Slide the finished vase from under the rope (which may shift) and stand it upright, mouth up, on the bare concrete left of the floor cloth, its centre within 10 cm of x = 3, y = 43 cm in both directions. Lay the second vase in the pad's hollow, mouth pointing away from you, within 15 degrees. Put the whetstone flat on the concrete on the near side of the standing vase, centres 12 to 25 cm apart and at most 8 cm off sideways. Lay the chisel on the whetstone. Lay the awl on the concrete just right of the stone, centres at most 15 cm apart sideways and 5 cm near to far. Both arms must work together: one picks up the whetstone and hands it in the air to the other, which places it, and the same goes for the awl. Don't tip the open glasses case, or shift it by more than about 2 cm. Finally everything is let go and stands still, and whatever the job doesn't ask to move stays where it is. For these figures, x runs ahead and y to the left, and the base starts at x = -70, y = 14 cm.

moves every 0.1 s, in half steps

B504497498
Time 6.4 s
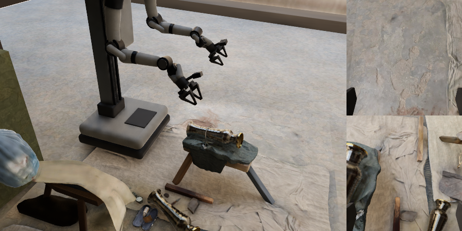C534 R529701571566562458464478410090e422652626 L579705701573566484463520409089e468652736

L503494497 B508495499
L503494497 B512492500
L501496497 B515490500
L501496497 B516489500
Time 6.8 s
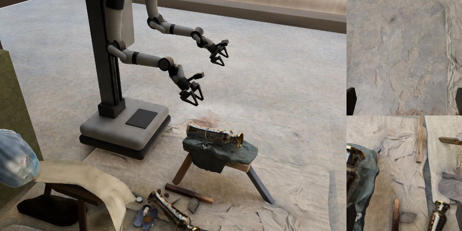C534 R530701568566562458464478410090e424652623 L581705698573566484463520409089e469652733

L500496496 B516489500
L500496496 B516489500
L501496497 B515489500
B515489500
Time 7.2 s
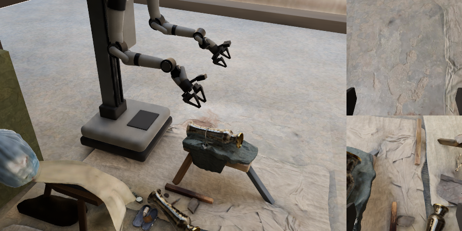C534 R533701564566562458464478410090e427652620 L584705695573566484463520409089e472652730

B515489500
B516489500
B516489500
B516489500
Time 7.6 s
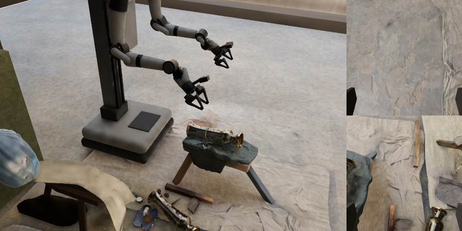C534 R536701560566562458464478410090e430652615 L587705690573566484463520409089e475652725

B516489500
B515489500
B515489500
B515490500
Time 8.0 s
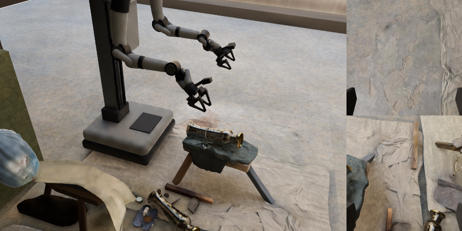C534 R539701556566562458464478410090e432652611 L589705686573566484463520409089e478652721

B516490500
B516490500
B516489500
B516489500
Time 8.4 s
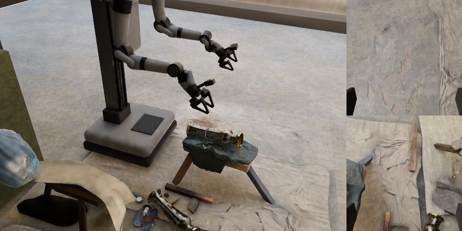C534 R542701552566562458464478410090e435652607 L592705682573566484463520409089e481652717

B516489500
B516489500
B515489500
B515489500
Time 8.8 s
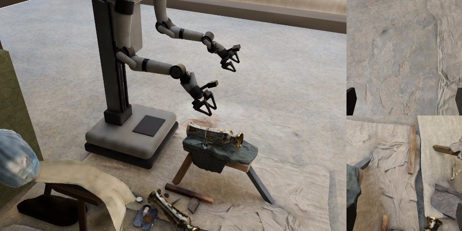C534 R544701548566562458464478410090e438652603 L595705678573566484463520409089e483652713

B515489500
B516489500
B516489500
B516489500
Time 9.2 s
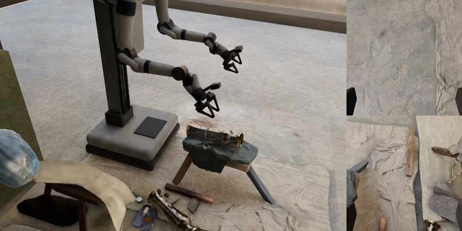C534 R547701543566562458464478410090e441652598 L598705673573566484463520409089e486652708

B516489500
B515489500
B515489500
B515489500
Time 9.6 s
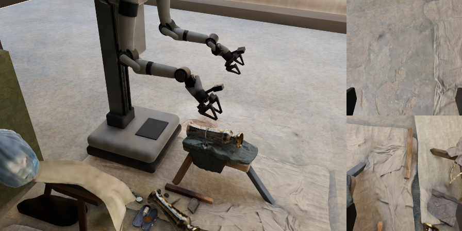C534 R550701539566562458464478410090e443652594 L601705669573566484462520409089e489652704

B516489500
B516489500
B516489500
B516489500
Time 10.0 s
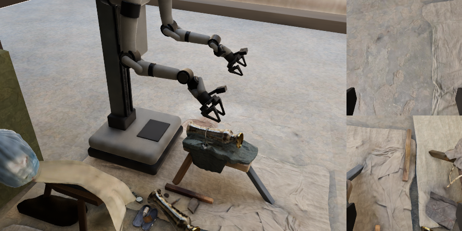C534 R553701535566562458464478410090e446652590 L603705665573566484462520409089e492652700

B516490500
B516490500
B515489500
B515489500
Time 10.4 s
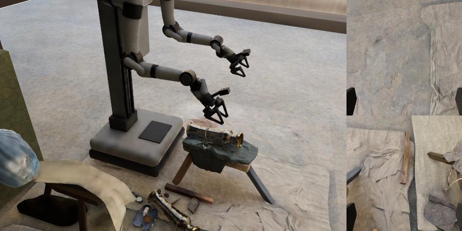C534 R555701531566562458464478410090e449652586 L606705661573566484462520409089e494652696

B515489500
B516489500
B512492500
B508495500
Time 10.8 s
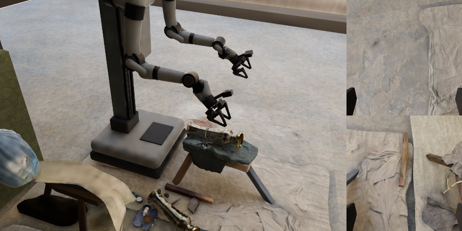C534 R558701527566562458464478410090e451652582 L608705658573566484462520409089e497652692

hold
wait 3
R487516495504502500500 L493508492499502503500
R472534490509504501500 L484514483496502506500
R462548485513506501500 L474522474495502509500
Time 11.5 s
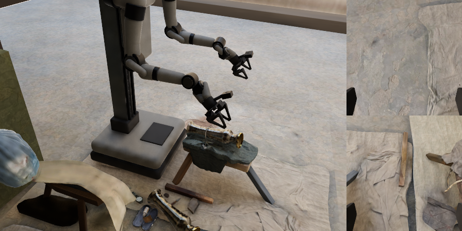C534 R556703525566563459462480410090e451652582 L608707656572568484462519409089e497652692

R452564487516506502500 L469526465493504509500
R450564488518506501500 L468526464491506510500
R451560486516506502500 L467528466492506512500
R452560483515508500500 L465528462492506512500e484510483
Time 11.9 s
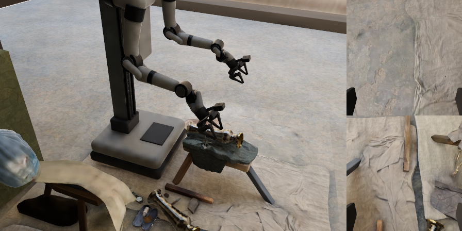C534 R547715522563568463458490410090e449653583 L602712650566572479458512410089e495653690

R452560483515508500500 L463530457490506513500e483510481
R468540491512504502500 L476520473494502507500
R472538494511504500500 L478518477494502507500
R465546488514506498500 L469524467493504509500
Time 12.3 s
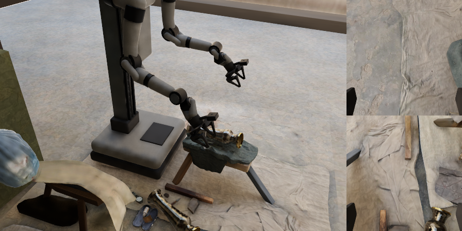C534 R539724520561572466454497411090e447654583 L597715645562574475456506410089e493655688

R451558481515508500500 L462532459492506512500
R470536491511504500500 L473522470493506509500
R474532489511504500500 L472522475493504509500
R467540483513504499500 L470526469494504511500
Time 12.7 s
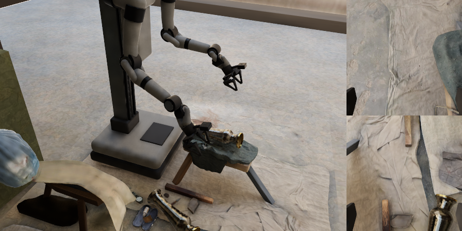C534 R532733518559575471451504413090e448653582 L592719640557576470453500411089e492655687

R454554478515508500500 L459534458493506514500
R471534488511504500500 L471524471493504509500
R474532489511504500500 L474520474493504509500
R468542485512506497500 L469524467493504509500
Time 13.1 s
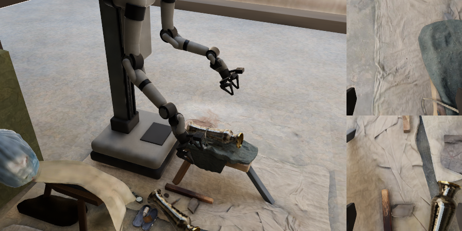C534 R526742516558578475449510414090e450651580 L587724635552578466452494413089e491655685

R475528482508506499500 L475520471495504509500
R477530490509504501500 L473520470493504509500
R470540484513504499500 L470524469491504510500
R476528484511504500500 L474518469492504507500
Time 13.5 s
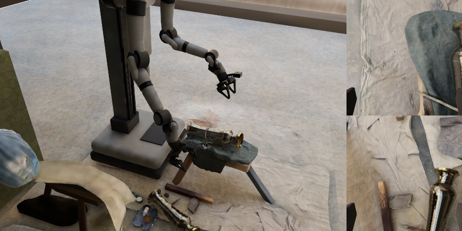C534 R517750512556580479444517419090e458647573 L581728630546580462450488414089e490657683

R479536485508504499500 L470528469493506509500
R466550486513506499500 L467530466492506512500
R471548488511504500500 L474526468492504507500
R464554487512504502500 L470536469493504509500
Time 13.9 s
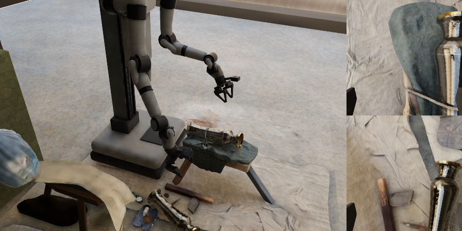C534 R513757510556581482442524422090e460651571 L576732625539581457449481416089e488664683

R453558487513506501500 L464538465492504512500
R463544485510504503500 L478524472494504507500
R480530493505502502500 L489516485
R476538495509504501500 L484520483495502504500
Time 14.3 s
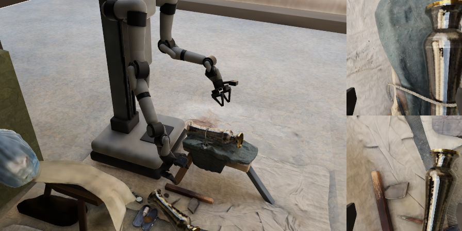C534 R507763508555582485440526424090e458656569 L572736621535582455448477418089e487671683

R458550493513508501500 L470526469493504509500
R468540485511506500500 L474526474494504507500
R466546486511504500500 L477528475494504507500
R459552491511508500500 L474530474495502509500
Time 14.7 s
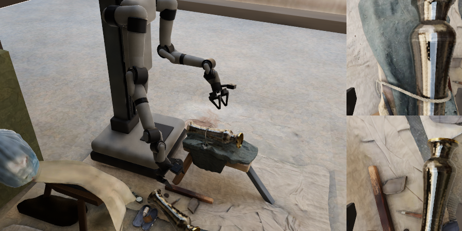C534 R502770506555583489438531428090e456663567 L568739617530582451447471420089e486679682

R469542487511506500500 L480524478496502506500
R466546490513504501500 L480524478496502506500
R464548491512506502500 L483524479496502506500
R474536489507504501500 L486520482495502504500
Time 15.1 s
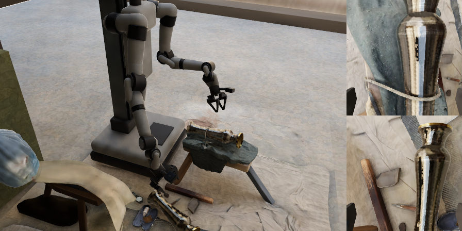C534 R496777504553584493435535432090e454670565 L564742613525582448448466422089e485688680

R489522494 L492514490
R485524495508504499500 L492514490499500503500
R475530493511504500500 L488512486497502503500
R474530489506504500500 L489514483
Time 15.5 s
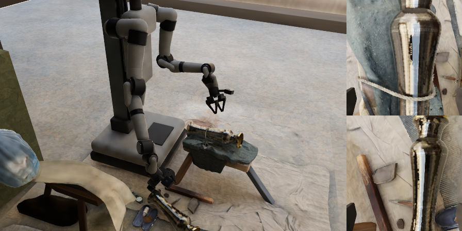C534 R492782503552585496434538435090e453676563 L562744610523581446447464423089e485694679

R479528491506504500500 L488520487497502503500
R485522495506504500500 L487516488
R483520496506504500500 L493510488499500503500
R491512495 L492508492
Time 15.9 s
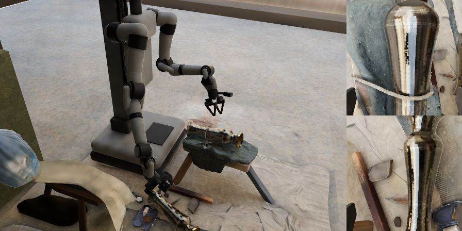C534 R489786502552585498433540437090e453679562 L560746609521581446448462424089e484699678

R496500495492494492500 L498504494
R499490498482484488500 L500502496
R503484497486484493500e397588570 L498502496
R509480490489490494500e359626595 L498500496
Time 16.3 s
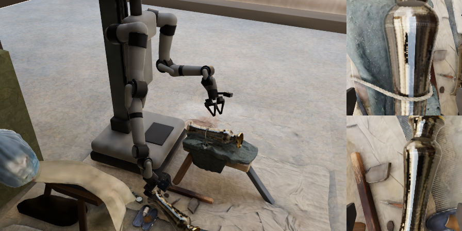C534 R490785499557582495440538429090e453678560 L560746609521581446448462423089e484700677

R502476504489490494500e359616595 Le505496507
R471498536496492500500e395578571 L498498496e506498508
R469508534e439540542
R479512517 L504500500
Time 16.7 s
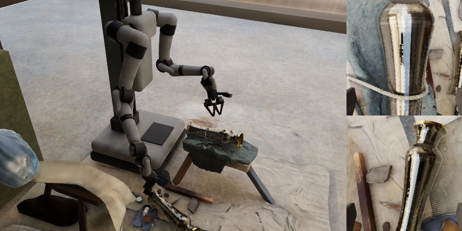C534 R488784501559581495445536425090e437690571 L559746608520581444448460424089e484700678

L504498500
R502494495
R500496496
hold
hold
R501496497
R501496497
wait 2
L499512492504502505500
L497526486508504510500
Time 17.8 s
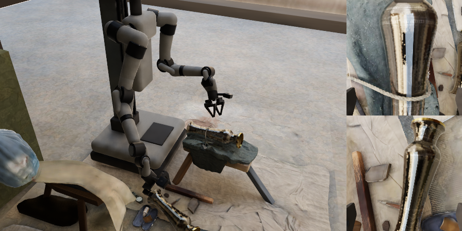C534 R487784501558581495444536425090e437690571 L559748607518582446448462424089e486699677

L495544476515508515500
L494550464518510518500
L497526473512506513500
L499524472508506510500
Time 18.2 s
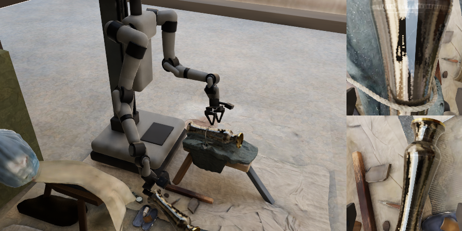C534 R487784501558581495444536425090e437691571 L557757603507589454448464422089e493696671

L498544468512508513500
L494540470512506513500
L498532464503504507500
L505542459499502503500
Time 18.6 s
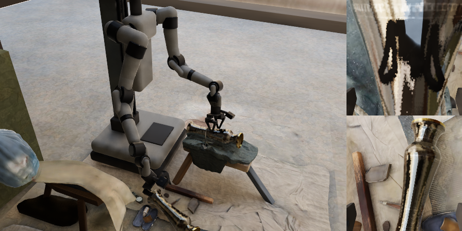C534 R487784501559581495444536425090e437690571 L557768598500593462447468422089e502689663

L500544468
L496534476
L501510480496500502460
L503492486496500502460
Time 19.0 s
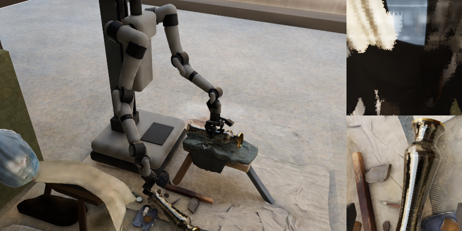C534 R487784501559581495444536425090e437690571 L555775595497593462447467422075e507683657

L505494496498500501460
L505494496498498501460
L509492496499498498460
L516472491495498493490
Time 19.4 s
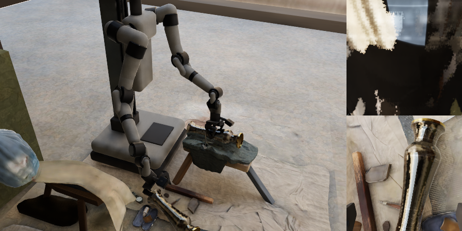C534 R487784501559581495444536425090e437690571 L556775595498593462447467422076e506684658

L523452486494500490490
L534428473487500484490
L537418463483500479490
L537418459481500480490
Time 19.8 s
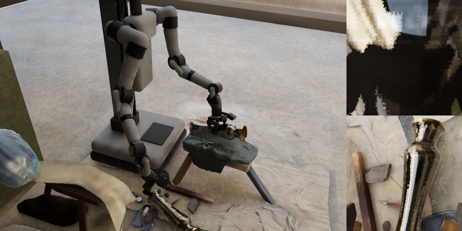C534 R487784501559581495444536425090e437690571 L561765593508590458444469424075e502689663

L537422463479500476490
L535426470478500472490
L527444476483500479490
L528440473482500477490
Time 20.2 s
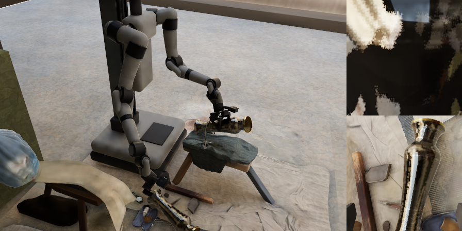C534 R487784501559581495444536425090e437690571 L565757590519585450439470426075e499692666

L532428467476500469490
L536420466471500462490
L533424471471500462490
L524436479474500463490
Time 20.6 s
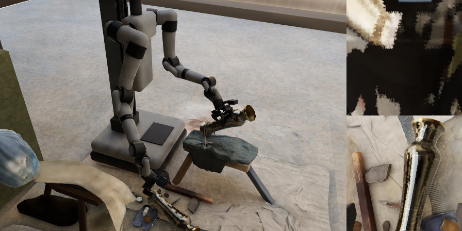C534 R487784501559581495444536425090e437690571 L571747587539568438433476430075e493696673

L516440481473502466490
L513438479473502466490
L518434480471502462490
L517430478471502462490
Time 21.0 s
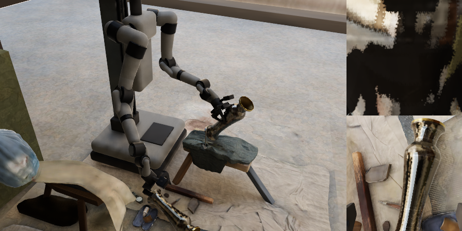C534 R487784501559581495444536425090e437690571 L573740585553547429427482434075e488698678

L515430479473502461490
L519432494473502461490
L524434512474500463490
L530448537482496473490
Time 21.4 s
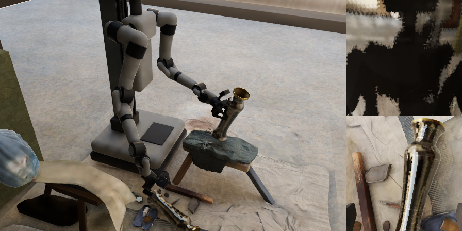C534 R487784501559581495444536425090e437690571 L576733586560524424424489436075e485699681

L537460558489492483490
L536460565490492487490
L523454536491496489490
L524454533492496490490
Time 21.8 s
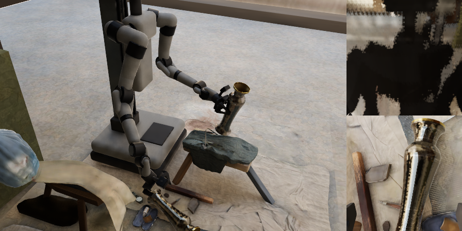C534 R487784501559581495444536425090e437690571 L580733599566520427427493432075e483700686

L529452544490494491490
L537456565492492490490
L531460548494494490490
L524460538494496490490
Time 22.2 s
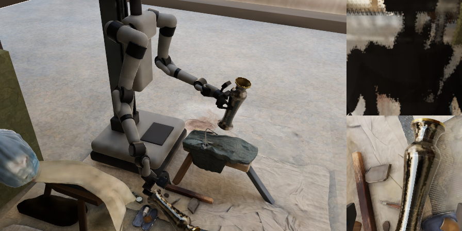C534 R487784501559581495444536425090e437690571 L584733610570519431431493428075e481700691

L525456544492496490490
L535454564491492489490
L533458549493494488490
L525462539494496490490
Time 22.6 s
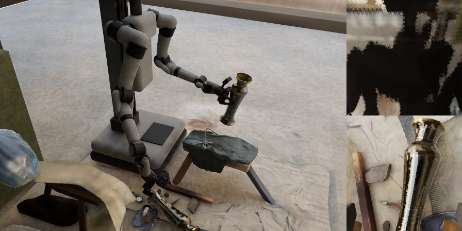C534 R487784501559581495444536425090e437690571 L589732622573517434434494425075e480700695

L523464545492496490490
L531468565493492488490
L529466549495494489490
L522474543496494491490
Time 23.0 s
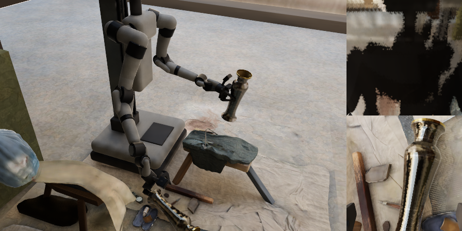C534 R487784501559581495444536425090e437690571 L592732633577515438438495422075e478700697

L522478547494494490490
L527484567493490488490
L525480550495492489490
L519482540495494489490
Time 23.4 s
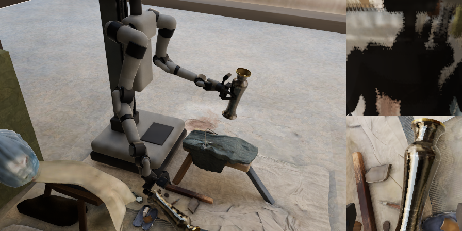C534 R487784501559581495444536425090e437690571 L595736645581512443443496418075e478700699

L521484545493494488490
L527492565494488490490
L522484547496490491490
L519484535495494487490
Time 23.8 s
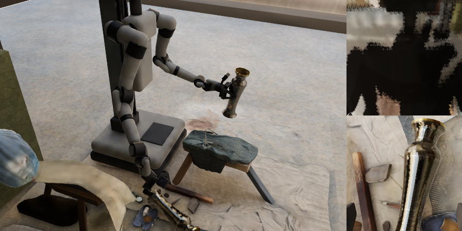C534 R488784501559581495444536425090e437690571 L596741655585510448448497415075e478700699

L520488544494492485490
L525502561495488489490
L525486544495490489490
L526482532494492485490
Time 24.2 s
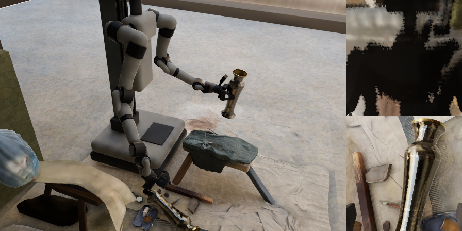C534 R488784501559581495444536425090e437690571 L596748666588509454454497411075e480700697

L528484536493492483490
L526500554495488487490
L522490538497490486490
L524490531497492486490
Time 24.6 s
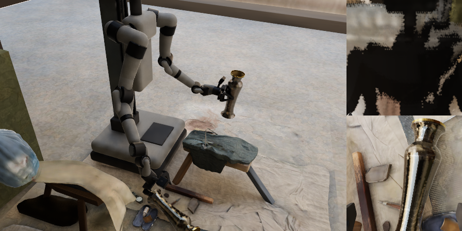C534 R488784501559581495444536425090e437691571 L597755676592506461461498408075e487699693

L530488531496494484490
L530480526497492486490
L530464505495496487490
L533474508496498484490
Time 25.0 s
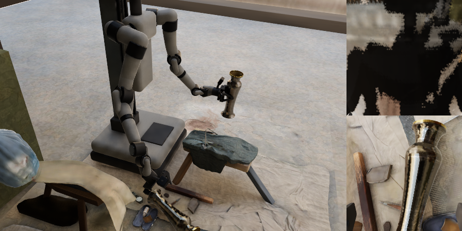C534 R489782501559581495444536425090e437692571 L598758682593503465465497406075e499695689

L528502527498494486490
R492514501 L520526548499488492490
R484524504 L515518531500494489490
R490520502 L519518525499496487490
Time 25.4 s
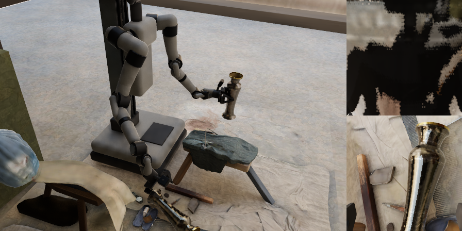C534 R489782502560580495444537426090e431702575 L599764687595501469469497405075e500702689

R496512500 L520522528499496487490
R497508497 L520526537499494492490
R492512497 L521512524501498487490
R490516497 L523514519501498487490
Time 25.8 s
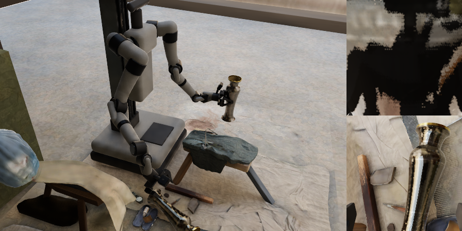C534 R490782502560580495444537426090e427711576 L600772692596500472472497404075e500711690

R493516499 L522514517499498487490
R497512497 L520510518500498489490
R495512498 L522504517500500489490
R496508500 L521498513500500489490
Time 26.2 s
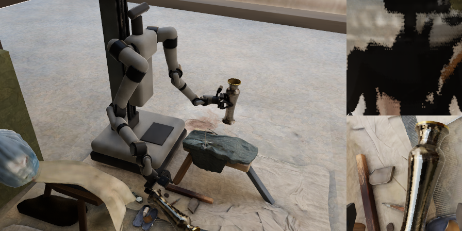C534 R489783502559580495444537426090e425719577 L600779694596498473473497404075e501719690

R497508497 L519496514501498491490
R497508499 L517494510501500491490
R496504500 L517490510501500491490
L517488510501500491490
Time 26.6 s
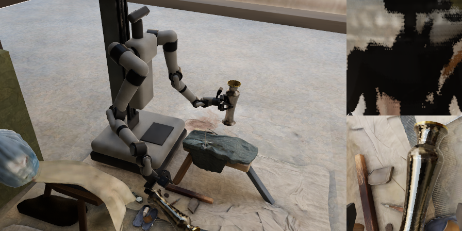C534 R489783502559580494444536426090e424723577 L601782695596498473473497404075e501723691

R497504499 L517490510501500491490
R497504499 L517488510501500491490
R497504499 L515486509501498493490
R497504499 L514480507501500493490
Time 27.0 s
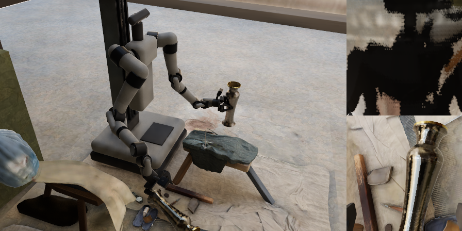C534 R489784502559580494444536426090e424726576 L601785696596498473473497404075e500726691

L515474505501500491490e511494500
L516472507501498491490e513490501
L518470501501500491490
L518466497501502491490
